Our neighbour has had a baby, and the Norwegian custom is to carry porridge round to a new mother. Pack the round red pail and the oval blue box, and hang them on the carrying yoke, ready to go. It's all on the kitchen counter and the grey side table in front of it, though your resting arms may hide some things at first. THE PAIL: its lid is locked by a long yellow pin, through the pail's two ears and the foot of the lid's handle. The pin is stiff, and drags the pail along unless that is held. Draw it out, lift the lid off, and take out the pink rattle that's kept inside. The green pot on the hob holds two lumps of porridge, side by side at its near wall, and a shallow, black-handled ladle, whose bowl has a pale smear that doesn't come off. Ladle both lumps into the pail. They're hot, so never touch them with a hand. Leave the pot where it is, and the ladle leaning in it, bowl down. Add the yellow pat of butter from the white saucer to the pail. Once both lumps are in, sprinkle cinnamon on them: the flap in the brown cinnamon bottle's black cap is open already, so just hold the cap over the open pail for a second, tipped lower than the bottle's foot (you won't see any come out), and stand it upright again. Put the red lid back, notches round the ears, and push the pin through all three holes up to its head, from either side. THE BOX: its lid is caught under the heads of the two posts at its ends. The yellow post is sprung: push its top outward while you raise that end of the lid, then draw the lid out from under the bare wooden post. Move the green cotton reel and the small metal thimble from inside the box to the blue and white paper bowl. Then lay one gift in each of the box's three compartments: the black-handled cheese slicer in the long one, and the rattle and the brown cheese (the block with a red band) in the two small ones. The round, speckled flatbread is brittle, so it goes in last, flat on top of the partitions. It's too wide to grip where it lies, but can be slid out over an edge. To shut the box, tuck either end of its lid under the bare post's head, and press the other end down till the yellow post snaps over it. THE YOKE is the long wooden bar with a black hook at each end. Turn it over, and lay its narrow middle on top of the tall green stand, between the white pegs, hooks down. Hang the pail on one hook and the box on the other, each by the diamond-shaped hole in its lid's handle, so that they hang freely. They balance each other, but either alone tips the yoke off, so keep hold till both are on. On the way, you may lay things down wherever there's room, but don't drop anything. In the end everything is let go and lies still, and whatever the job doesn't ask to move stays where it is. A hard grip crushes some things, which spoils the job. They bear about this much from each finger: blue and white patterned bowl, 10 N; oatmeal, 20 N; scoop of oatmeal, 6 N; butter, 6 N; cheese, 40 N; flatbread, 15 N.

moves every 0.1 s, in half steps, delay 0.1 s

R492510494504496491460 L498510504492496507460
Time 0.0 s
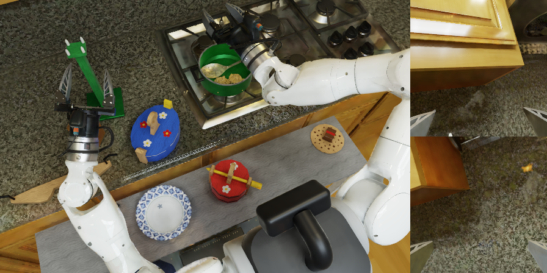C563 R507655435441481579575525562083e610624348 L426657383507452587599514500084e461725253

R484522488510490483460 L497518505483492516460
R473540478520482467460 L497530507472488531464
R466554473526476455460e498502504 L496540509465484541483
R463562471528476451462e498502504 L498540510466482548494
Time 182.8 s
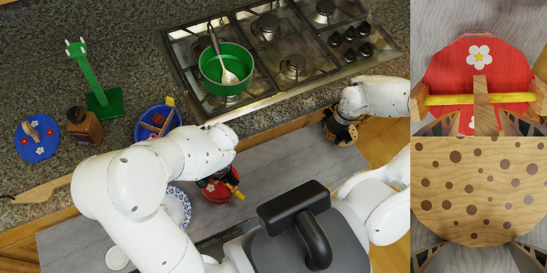C563 R620772390500600501543501410050e640641338 L514744340508599511428499569036e468611288

hold
hold
hold
R495484496 L500478500
R490468493 L500458500
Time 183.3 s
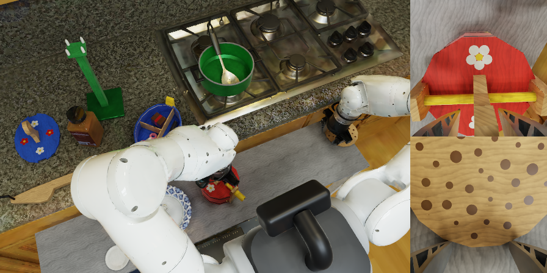C563 R620771389501600501542501409050e639640337 L513743339508599510428499569036e468610286

R498452495498504504500 L502424505
R511446496497510505500 L500402504
R533458491494528513500 L482412514505496498500
R546472482490544522500 L465434514508492497500e501472436
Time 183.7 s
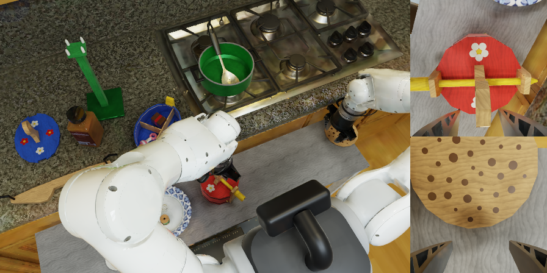C563 R621763388496600499537500407050e640636334 L512729339508599510427499569036e468606278

R560488475488554525500e519500474 L424466515511484496500e490482433
R562494476487558527500e516506481 L389484518516476499500
R567496474485560526486 L372496512515472496500
R565498475484560528486 L367496514515472496500
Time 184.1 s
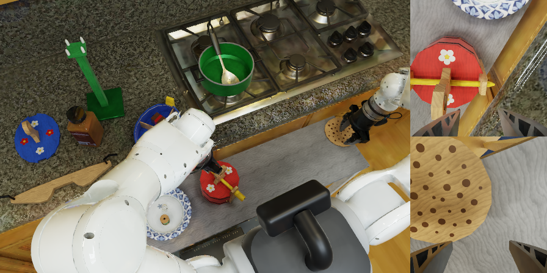C563 R630759383475597495500495400047e644636329 L496722343508598520420494559036e463604264

R556502480484558528492 L366496516516470494500e457522433
R551504486485558526500 L365496518518470495500e465522439
R542506491487558527500 L363496517518470495500
R539510492484558528500 L363496517518470495500
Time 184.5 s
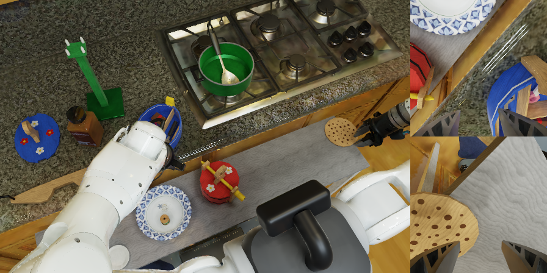C563 R639759380454589500462480410036e648643326 L469721346505594533410490542036e453609251

R533512496484558528500 L363496517518470495500
R530514501484560528500e511544501 L363496519518470495500
R527516499484558528500 L363496517518472495500
R526520497483556527500 L362494516518472495500
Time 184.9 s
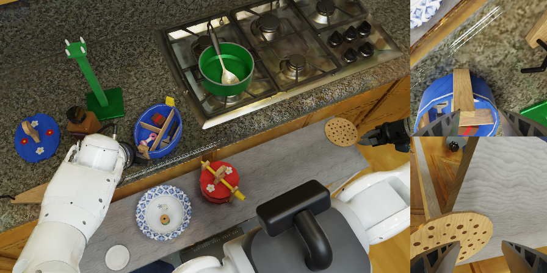C563 R644760381438577515435460435036e651651325 L441720350500589546403489521036e446616243

R521518499483556527500 L362496516518470495500
R519518502483558527500 L361496518517470497500
R514520502482558529500 L362500516515472496500e479526508
R511522501482556529500 L360498515517472497500
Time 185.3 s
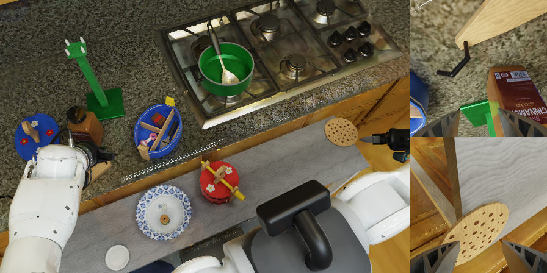C563 R648762384433566535426440471036e653658325 L414719355492583556401490500036e441623240

R507522503484556530500 L361500514517470497500
R506524505484556530500 L361502514516470494500
R504524502483552527500 L360498515517472497500
R501522503484548525500e494502513 L360498515517472497500
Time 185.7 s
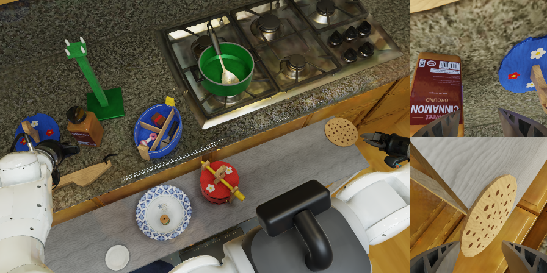C563 R650765387439556556436423507036e653661324 L386718358482576563402494479036e437630244

R499514502489534519500e493500514 L375502516515474496500
R496510500492520512500 L387504515514478498500
R497504501497510507500 L420524524509486500500
L443544531504492500500
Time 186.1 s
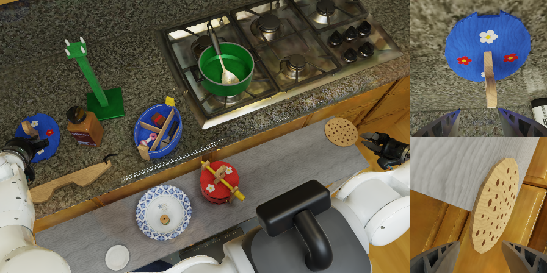C563 R651767388446553565449418525036e652661326 L360718363471568567408499461036e433638254

L473548529
L482540518
L493520510
L496508503
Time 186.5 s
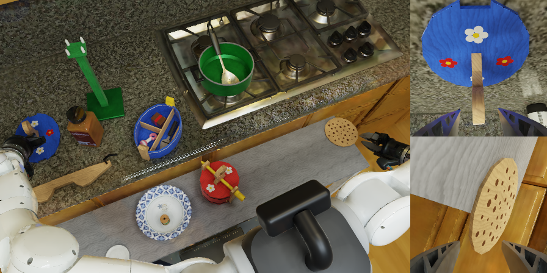C563 R650767388446553565450417525036e653661326 L356725367471568567408500460036e432642262

hold
hold
hold
R491508509
R485516517
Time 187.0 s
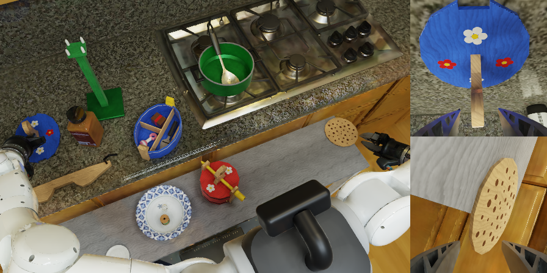C563 R650768388446553565450417526036e653662325 L356725367471568567408500460036e432643262

R477518525
R478516527
R479512525
R483508523
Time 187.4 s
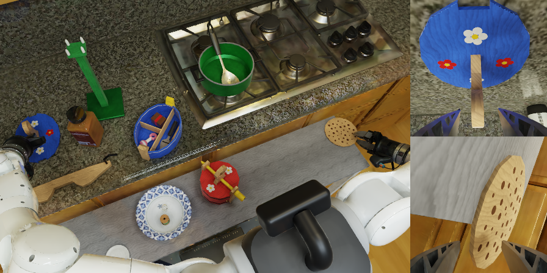C563 R647772392446553565450417526036e653663325 L356725367471568567408500460036e432643262

R487490514
R492472507
R496464505501500498487
R496466500499500497487
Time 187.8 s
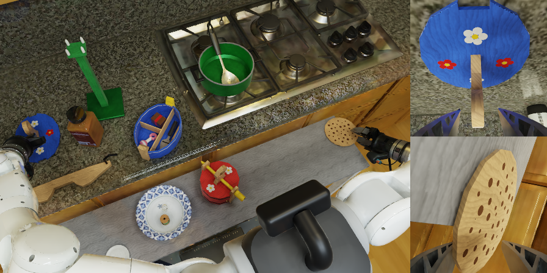C563 R644769395446553566450417525034e652661326 L356725367471568567408500460036e432643262

R491464500498498499493
R490464502
R492466503
R490468502
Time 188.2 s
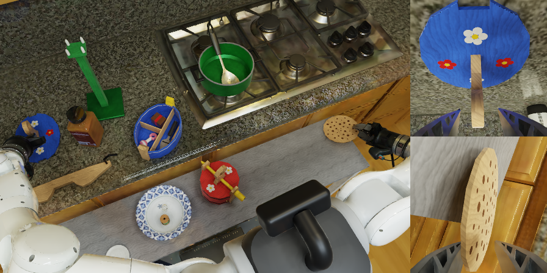C563 R643761396446553565450417526024e650653329 L356725367471568567408500460036e432643262

R492474503e482472518
R495478502e485480517
R496490500
R497496501
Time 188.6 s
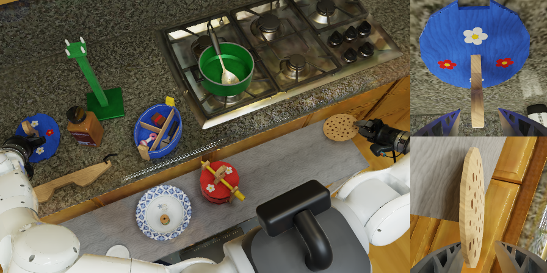C563 R642757396446553565450417526024e648649331 L356725367471568567408500460036e432643262

hold
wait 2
R497494501
R494488504
R495492502
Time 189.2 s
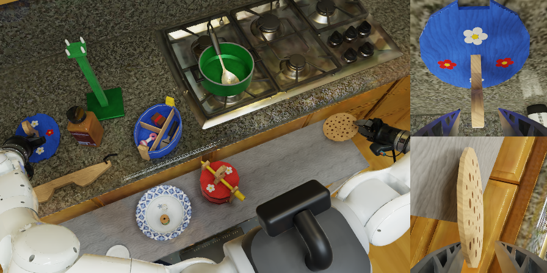C563 R641756396446553565450417526024e647648331 L356725367471568567408500460036e432643262

hold
R501500498500500500481
R502500501500500500481
R502500501500500500492
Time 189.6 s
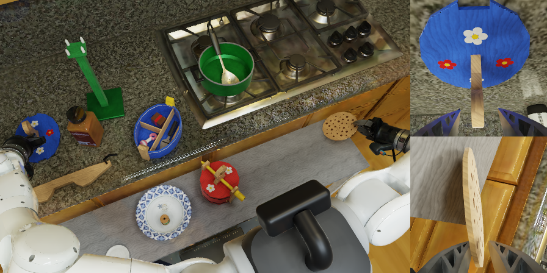C563 R641755396446553565450418526005e647647331 L356725367471568567408500460036e432643262

hold
hold
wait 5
R499490497
R500480496
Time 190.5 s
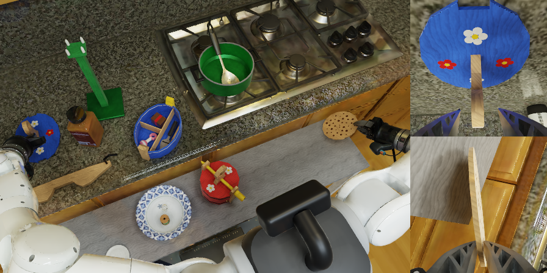C563 R641755396446553565450418526004e646646331 L356725367471568567408500460036e432643262

R498468495
R498464495
R498470495
R497478496
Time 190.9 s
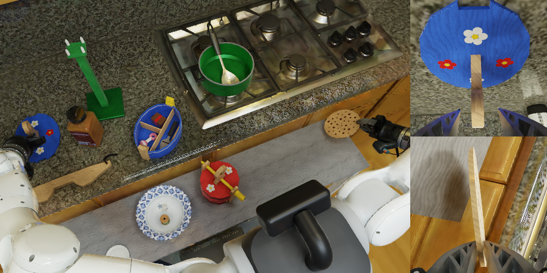C563 R640749395445553565450418526004e644642332 L356725367471568567408500460036e432643262

R499490497
R500496500
hold
hold
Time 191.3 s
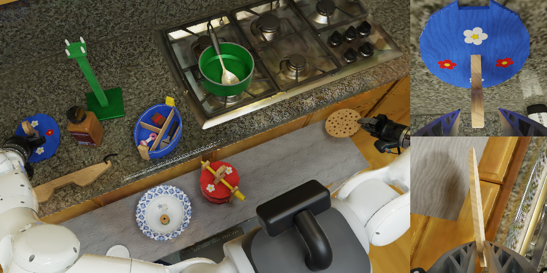C563 R640747395446553565449418526004e643640333 L356725367471568567408500460036e432643262

hold
R489480495502498501500
R480464486502496501500
R466442477499490502500
R459428470497488501500
R451422472499486502500
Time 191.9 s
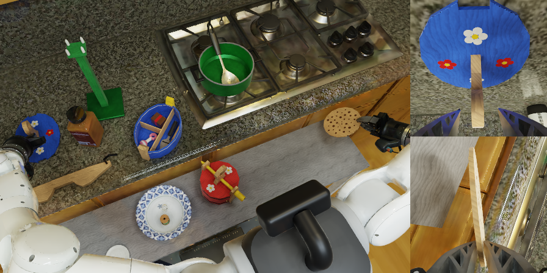C563 R635739391442552562450417523004e639633333 L356725367471568567408500460036e432643262

R443426471498484504500
R429434477498480504500
R419442484498478504500e473446472
R403456494499474506500e486456465
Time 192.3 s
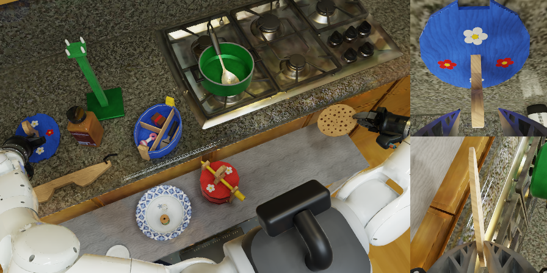C563 R622725386433552553449416518004e631622333 L356725367471568567408500460036e432643262

R395464506501474507500
R389474509501472507500
R386482508499470506500
R386488508497472505500e502496492
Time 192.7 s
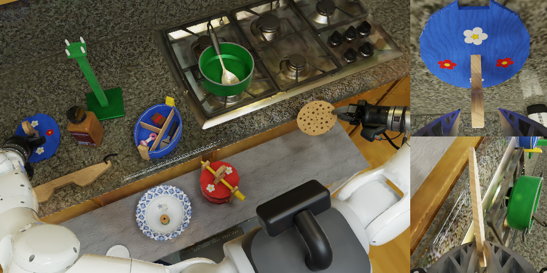C563 R602718386422549540450414509004e628616330 L356725367471568567408500460036e432643262

R384488507499474506500e506498492
R382484506501478507500
R382488502500478504500
R384490498500482504500
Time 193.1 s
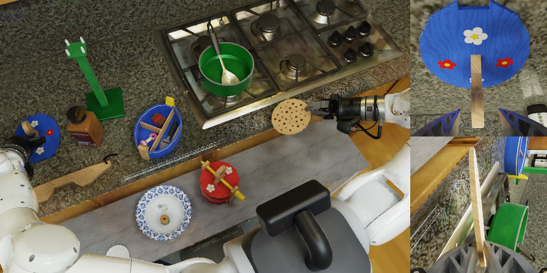C563 R579716388415547525452412502004e626616330 L356725367471568567408500460036e432643262

R384490498500484504500
R384492493499486502500
R384492492499488502500
R383492489499490502500
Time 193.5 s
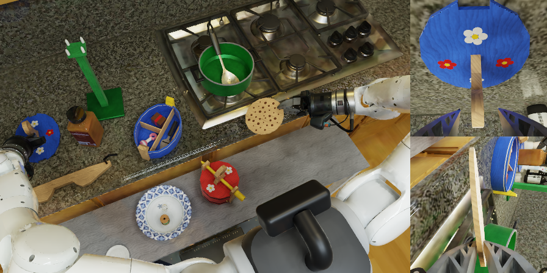C563 R556715388412545517454411498004e622615333 L356725367471568567408500460036e432643262

R383494489499492502500
R385494485499492502500
R385496485499494502500
R385496485500494500500
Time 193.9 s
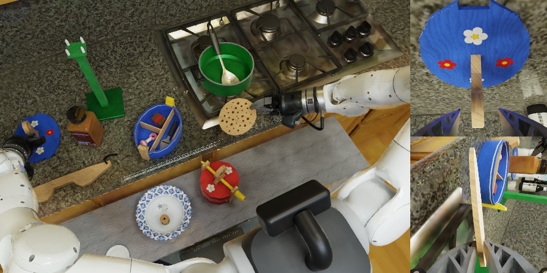C563 R534713387411544514455411497004e615614337 L356725367471568567408500460036e432643262

R383496485500492500500
R383494485502492501500
R384494487502492501500
R385494485499492502500
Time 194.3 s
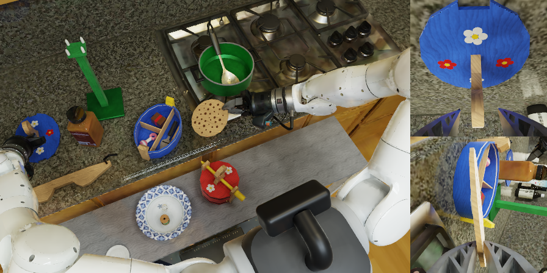C563 R511712385411544511456410495004e604615342 L356725367471568567408500460036e432643262

R386496488499494502500
R386496488502494501500
R384496487502494501500
R391494488502494501500
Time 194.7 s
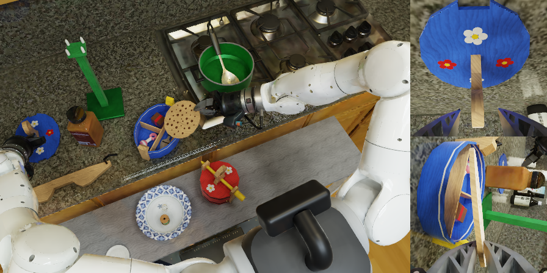C563 R489711383410543508457410494004e591616346 L356725367471568567408500460036e432643262

R399494490502494501500
R426496493
R450498494
R475500497
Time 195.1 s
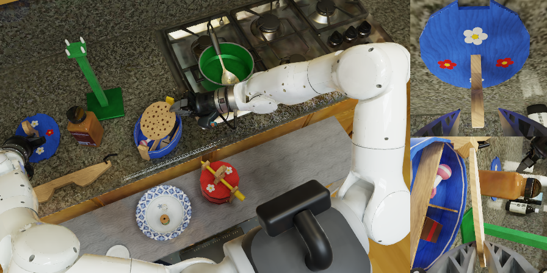C563 R471710382410542506457410493004e581619347 L356725367471568567408500460036e432643262

R489500499
hold
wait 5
R500514500
R498530499
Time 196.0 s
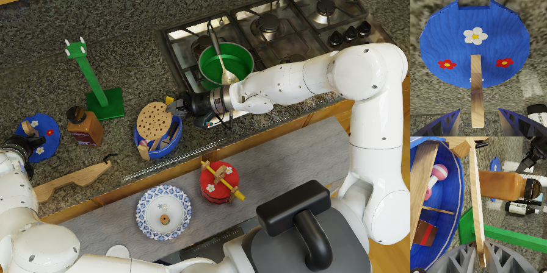C563 R469710382410542506457410492004e579620348 L356725367471568567408500460036e432643262

R499540497
R499540497
R496536498
R493532497
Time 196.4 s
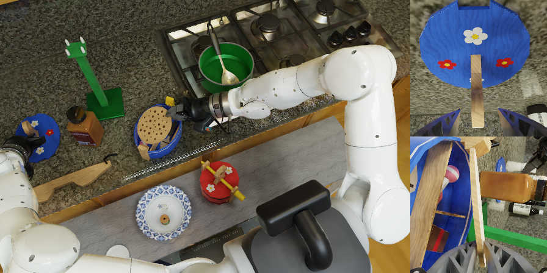C563 R468717381410542506457410493004e576624350 L356725367471568567408500460036e432643262

R493524497
R491518496
R495508497
hold
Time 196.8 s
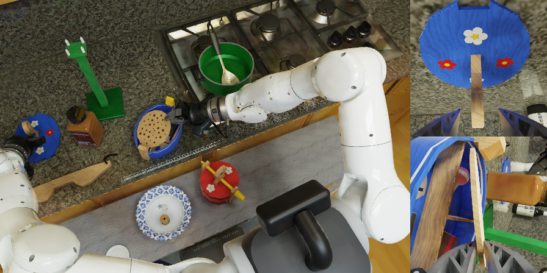C563 R467722381410543506457410493004e574627352 L356725367471568567408500460036e432643262

hold
hold
R498500499503492495522
R499504497506484487522
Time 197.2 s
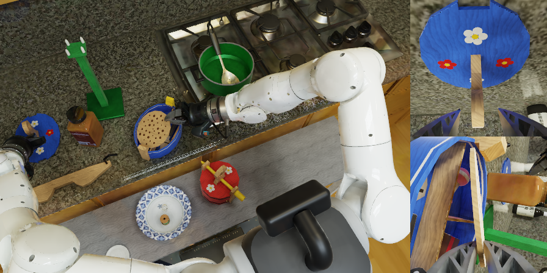C563 R467722380410543504457410492008e573627352 L356725367471568567408500460036e432643262

R501504503508480484513
R501504503507480481500
R503506504506480478500
R503506504504480478500
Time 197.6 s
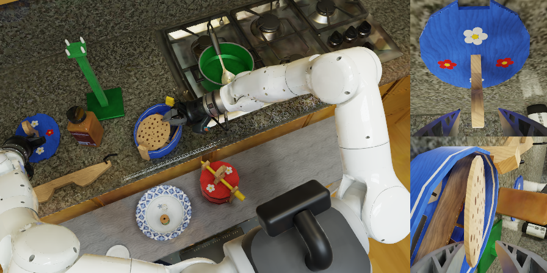C563 R467724379416554494448417482025e570626350 L356725367471568567408500460036e432643262

R504508506500482476500
R504508506499484475500
R505512504499484475500
R505512504497486474500
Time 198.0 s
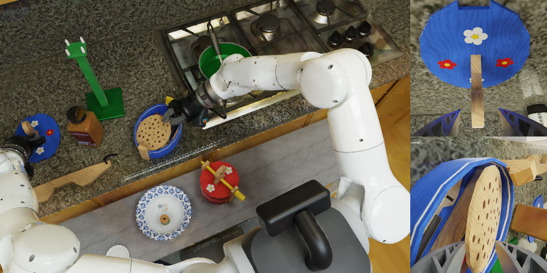C563 R468726379428568483437427475025e564626348 L356725367471568567408500460036e432643262

R504516506499490473500
R504516506502490472500
R505518504507494472500
R504520506511498472500e469506485
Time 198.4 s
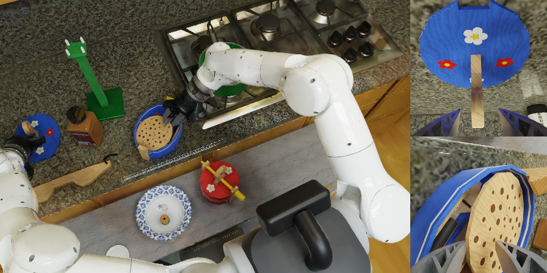C563 R469729380444580477426440471025e556629346 L356725367471568567408500460036e432643262

R505520503512498470500e474506485
R498512499510500474500
R503500499508498484500
R512488503504498491500e511494505
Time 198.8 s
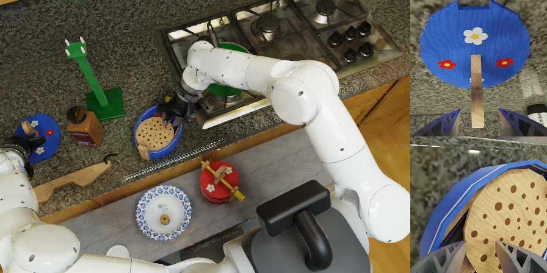C563 R469732380461590483416457467025e551630343 L356725367471568567408500460036e432643262

R517478510e528490516
R508470506
R505482503
R504494502
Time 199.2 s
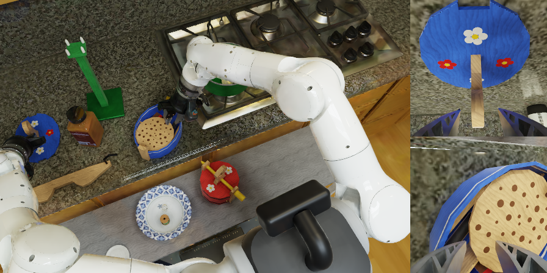C563 R472728381463592485415460466025e553629344 L356725367471568567408500460036e432643262

hold
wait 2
R513484502 L498508508
R522468506502498501500 L494518517
R555454511507494508500 L489530528
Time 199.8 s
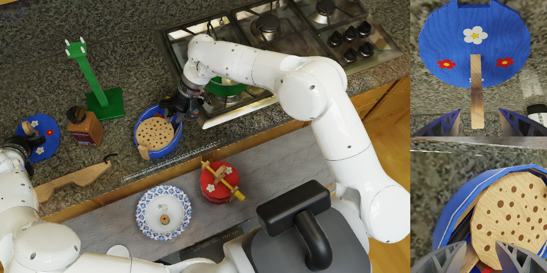C563 R473726381463592485415460466025e556627344 L356726368471568567408500460036e432644264

R583448511512490512500e610436506 L485538533
R608448509515488516500e645438507 L485540533
R609448503515484520500 L485538531498498499500
R615450501515484520516 L489528523
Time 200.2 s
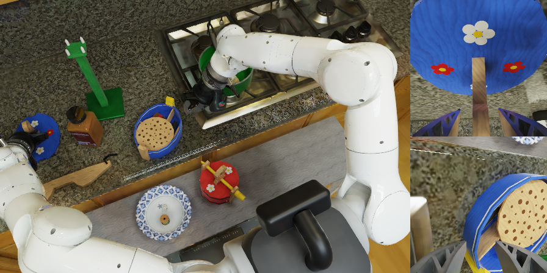C563 R491717385457590491422458454025e577617344 L353733375471568567408500460036e433651273

R614450503515486520516 L491520514
R615452504516486518509 L494510504500500500471
R616452507516486518500 L497504501500500500471
R614452507515486520500 L500500500500500500484
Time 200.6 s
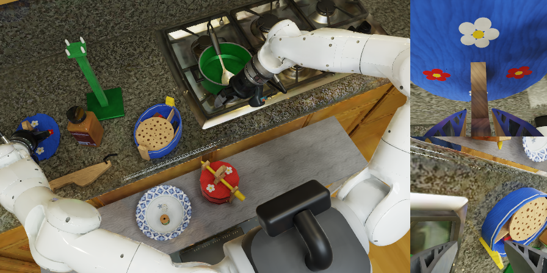C563 R515707387447584496434456439041e608615340 L352736378471568567408500460019e434657278

R614454507517484521500 L500500500500500500494
R612454507517484521500e622556443 L500502500500500500494
R609452508516486523500e599554436 L500502500500500500494
R601458510514490518500
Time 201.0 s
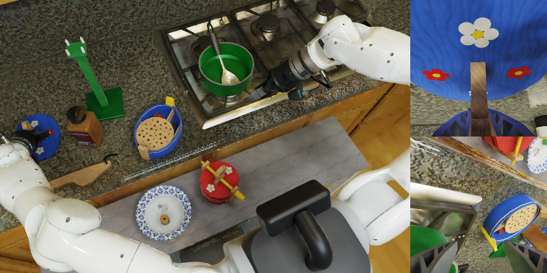C563 R538698388436577499449456426041e635625331 L352736378471568567408500460014e434657278

R586466510511492514500
R558474508508494511500e523504466
R537482506505496509500e499476475
R524496505
